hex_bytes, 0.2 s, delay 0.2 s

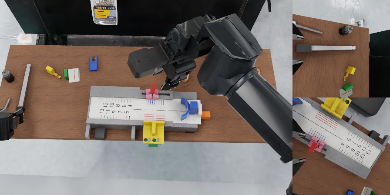R 41 713 389, -26 96 4, -46 -16 87, 37. L -355 784 317, 2 79 61, 100 0 -2, 35. Camera 936, 0 91 42, 100 0 0

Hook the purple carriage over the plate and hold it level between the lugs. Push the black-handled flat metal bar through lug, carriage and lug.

7B28227C873486D97BA577FE7FA7F8800800800AE6
